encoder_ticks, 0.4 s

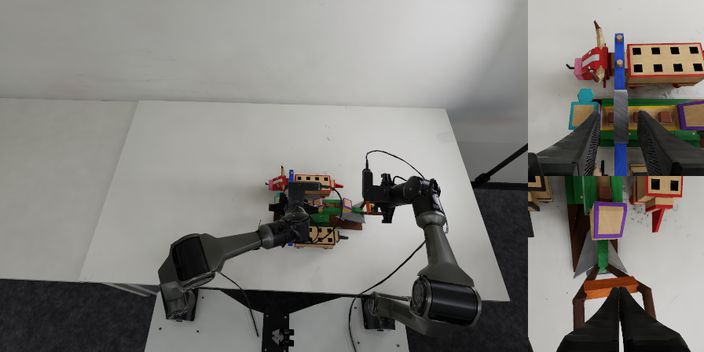R joints -8 80 -60 15 60 -103, 299 -286 163, 28 17 -94, 96 -3 28, 0. L joints -65 106 -81 43 58 -83, 294 -32 153, 65 0 -76, -2 -100 -2, 33. Camera -81 34 996, 48 3 -88, 4 -100 -1
1958,2958,1370,2214,2725,878,0,1309,3258,1121,2533,2706,1100,33

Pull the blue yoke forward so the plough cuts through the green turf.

1958,2958,1370,2214,2725,878,0,1326,3276,1129,2541,2673,1091,32
